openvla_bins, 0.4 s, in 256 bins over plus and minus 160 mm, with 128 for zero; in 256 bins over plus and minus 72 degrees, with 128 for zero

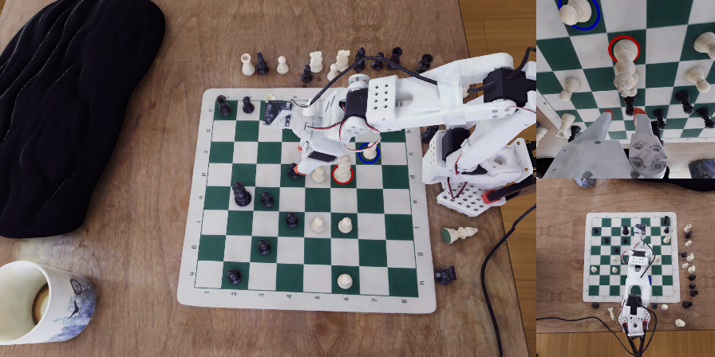R 50 -28 571, -30 27 91, -15 93 -32, 23. Camera 575, -9 -36 -93

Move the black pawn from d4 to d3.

128 131 133 128 128 128 51
